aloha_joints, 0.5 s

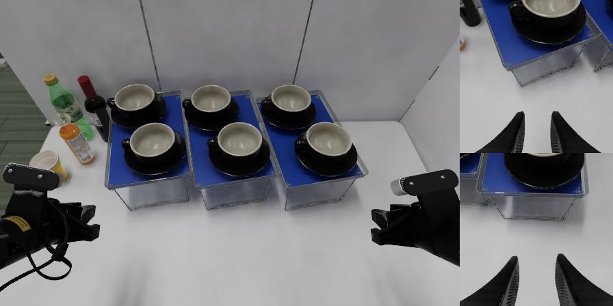R joints 9 48 -43 3 49 -8, 233 -266 259, 65 16 -74, 23 -97 -1, 29. L joints -3 46 -44 -9 50 12, 233 268 268, 65 -15 -74, -22 -98 0, 21. Camera 1 8 732, 61 0 -79, 0 -100 0
[-0.049, 0.795, -0.770, -0.150, 0.869, 0.218, 0.21, 0.158, 0.840, -0.756, 0.056, 0.859, -0.136, 0.29]

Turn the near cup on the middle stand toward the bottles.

[-0.047, 0.795, -0.766, -0.133, 0.873, 0.193, 0.22, 0.161, 0.841, -0.766, 0.050, 0.871, -0.135, 0.29]
